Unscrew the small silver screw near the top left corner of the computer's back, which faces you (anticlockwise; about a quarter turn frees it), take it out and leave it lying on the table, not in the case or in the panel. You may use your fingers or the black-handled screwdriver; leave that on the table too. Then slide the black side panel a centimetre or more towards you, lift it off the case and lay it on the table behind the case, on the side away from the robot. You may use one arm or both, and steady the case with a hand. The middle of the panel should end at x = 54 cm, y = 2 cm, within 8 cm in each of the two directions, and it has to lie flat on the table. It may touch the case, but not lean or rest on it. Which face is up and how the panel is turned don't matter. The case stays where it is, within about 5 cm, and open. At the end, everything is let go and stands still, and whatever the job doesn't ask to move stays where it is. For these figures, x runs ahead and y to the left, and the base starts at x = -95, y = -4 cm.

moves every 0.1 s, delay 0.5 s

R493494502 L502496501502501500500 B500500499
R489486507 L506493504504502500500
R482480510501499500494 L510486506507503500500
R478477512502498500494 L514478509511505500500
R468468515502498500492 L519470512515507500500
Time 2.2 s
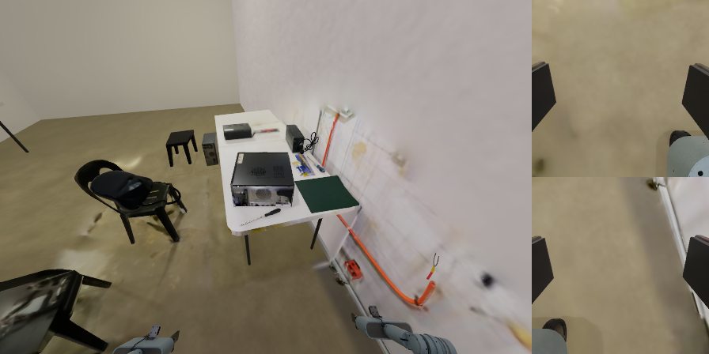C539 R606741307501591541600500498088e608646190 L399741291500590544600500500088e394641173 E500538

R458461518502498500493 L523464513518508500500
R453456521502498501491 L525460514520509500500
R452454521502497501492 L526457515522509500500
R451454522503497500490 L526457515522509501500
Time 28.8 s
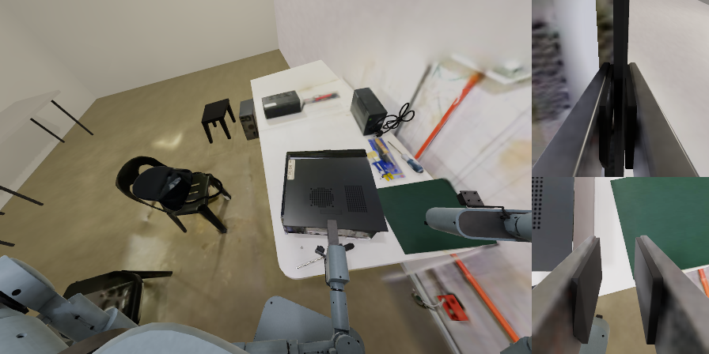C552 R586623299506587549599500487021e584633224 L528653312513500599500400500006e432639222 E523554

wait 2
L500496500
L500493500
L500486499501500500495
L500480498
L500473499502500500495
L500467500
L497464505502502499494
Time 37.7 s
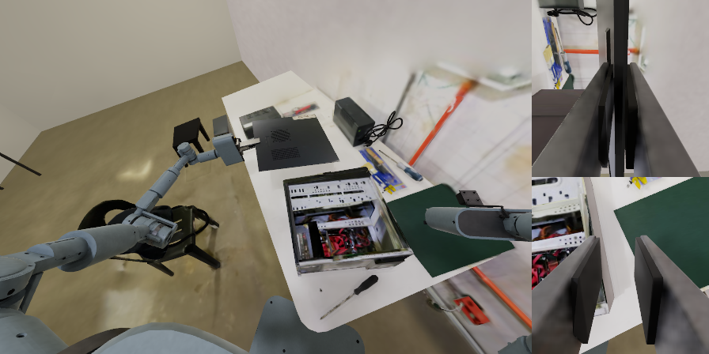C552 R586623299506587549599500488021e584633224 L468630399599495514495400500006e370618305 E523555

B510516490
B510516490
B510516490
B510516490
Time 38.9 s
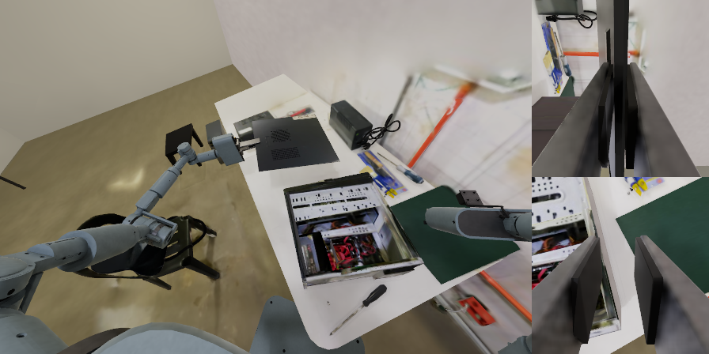C552 R586623299506587549599500488021e584633224 L468630399599495514495400500006e370618305 E523555

L501509500500500502494
L502516500499500505494
L503523500499500508494
L504532499499500510494
L505539500498500512494
L505540500498500513494
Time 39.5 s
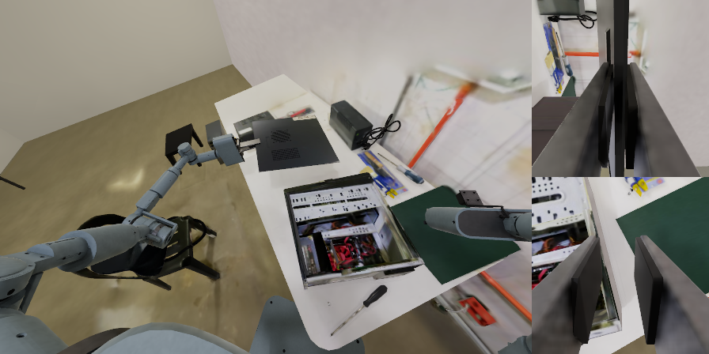C552 R586623299506587549599500488021e584633224 L469632399599497514497400500006e370617305 E523555

L505538500498500512494
L503533499499500509494e509502503
L502527499500501506494e511504501
L502521500
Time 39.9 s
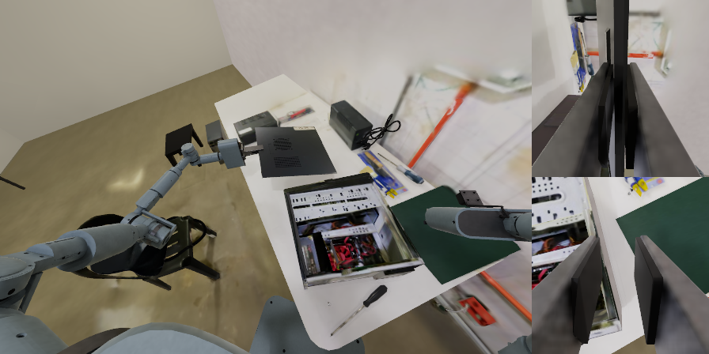C552 R586623299506587549599500488021e584633224 L470643399599510514509400502006e370617306 E523555

L502517500
L501517500499500501505
L500518500
L499523500499499504514
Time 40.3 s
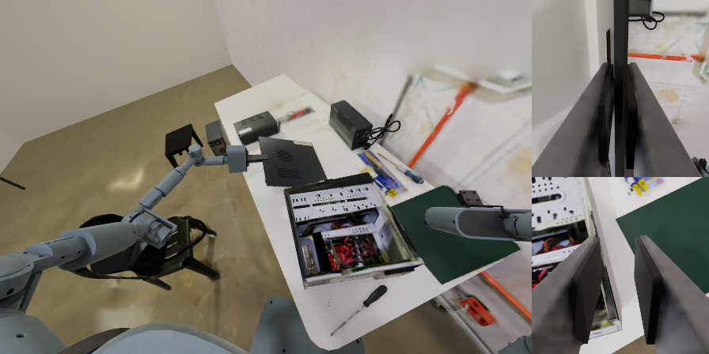C552 R586623299506587549599500488021e584633224 L471658399596526514525403503006e371616308 E523555

L498527500499499506500
L499528498499501508500
L499529499498501511500
L500528499498500512509
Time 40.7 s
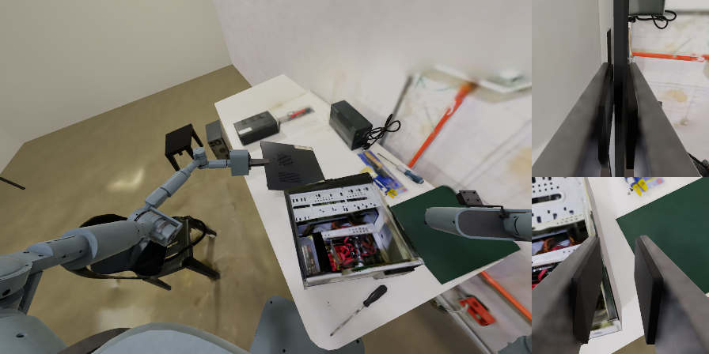C552 R586623299506587549599500488021e584633224 L472665399595527513527404504006e375616309 E523555

L501527499499500511509e506500503
L501523499499501510507e508500503
L501520500499500509505
L501514500499500506500
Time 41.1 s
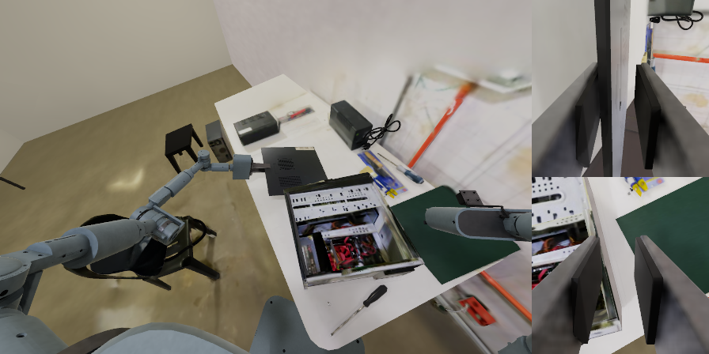C552 R586623299506587549599500488021e584633224 L471679399591540513539408506021e378616311 E523555

L501509498499501503500
L500504500
hold
hold
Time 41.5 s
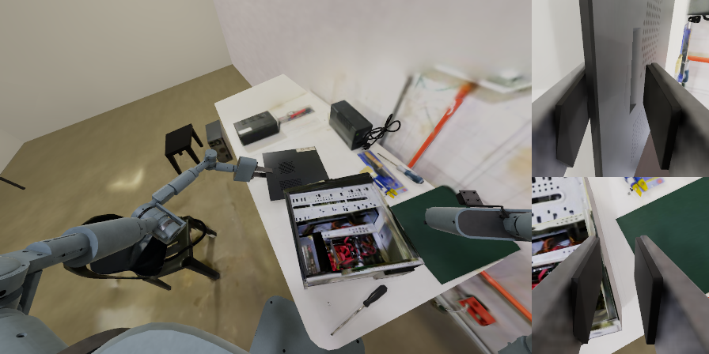C552 R586623299506587549599500488021e584633224 L471688399584552512552415508034e380615312 E523555

hold
L496501499
L492501498
L487501498
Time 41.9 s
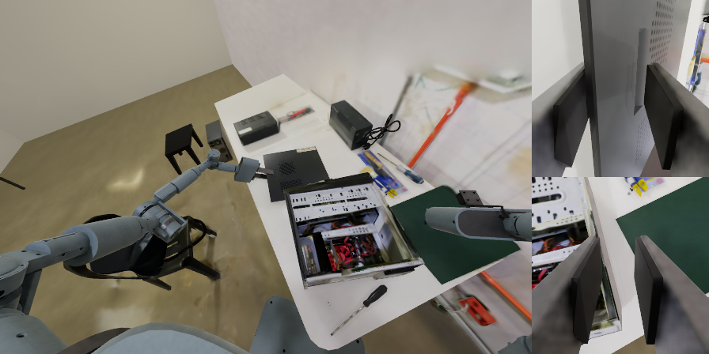C552 R586623299506587549599500488021e584633224 L471691399582556511555417508034e381614313 E523555

L485501498
L485501498
L485501498
L481494497500500501507
L478488496500500501507
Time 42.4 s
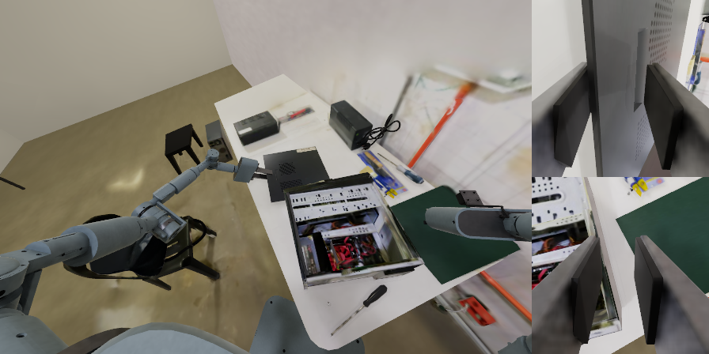C552 R586623299506587549599500488021e584633224 L469691399582556511555417508034e379614313 E523555

L477478497501500500512
L477470497500500500511
L480473497500500501509
L483479498500500501507e483498491
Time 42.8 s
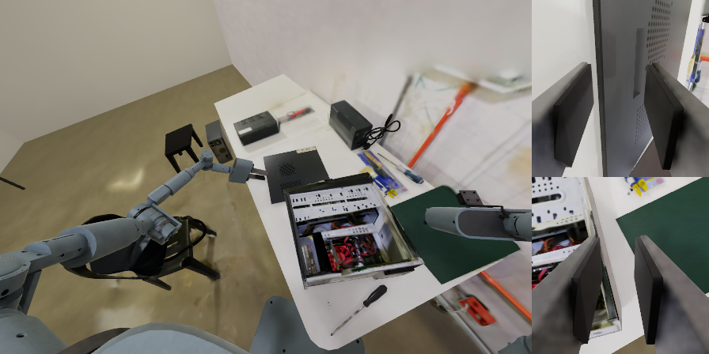C552 R586623299506587549599500488021e584633224 L462689398582556511555417508039e373614311 E523555

L488487498e491501493
L493492499
L497497499
hold
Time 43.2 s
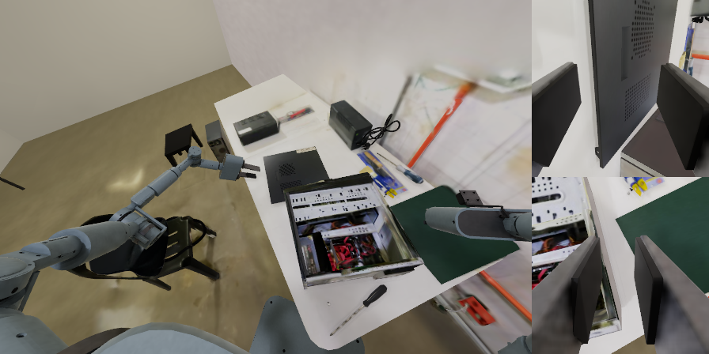C552 R586623299506587549599500488021e584633224 L452677397582556512555417508057e363612308 E523555

hold
hold
hold
hold
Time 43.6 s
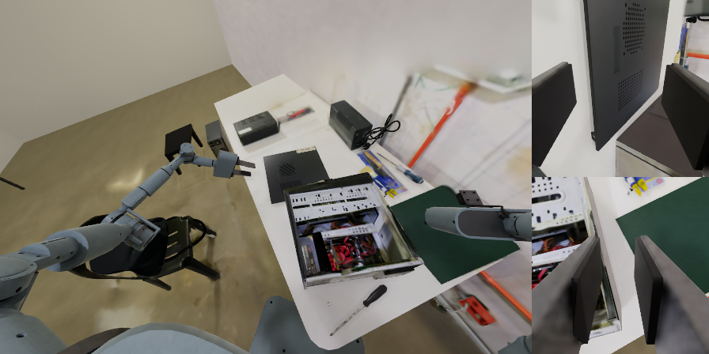C552 R586623299506587549599500488021e584633224 L449673396582556511555417508058e359611306 E523555

hold
hold
hold
hold
